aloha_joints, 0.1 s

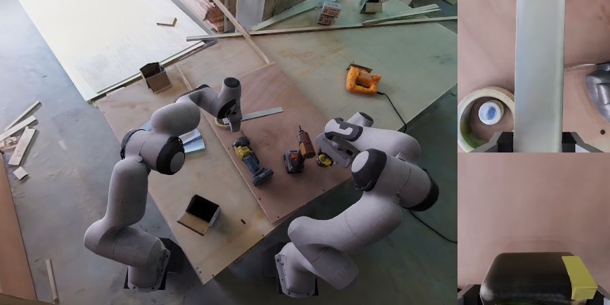R joints -48 25 25 -122 0 123 71, 461 -497 115, -28 31 -91, -75 -66 0, 68. L joints -15 45 -17 -82 15 125 81, 640 -10 153, 0 0 -100, -95 -31 0, 32. Camera -93 -6 1224, 45 0 -89, 3 -100 2
[-0.259, 0.784, -0.301, -1.431, 0.260, 2.175, 1.416, 0.41, -0.839, 0.440, 0.440, -2.129, -0.002, 2.142, 1.233, 0.87]

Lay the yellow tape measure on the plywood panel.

[-0.259, 0.784, -0.301, -1.431, 0.260, 2.175, 1.416, 0.00, -0.827, 0.489, 0.438, -2.117, 0.016, 2.160, 1.269, 0.35]
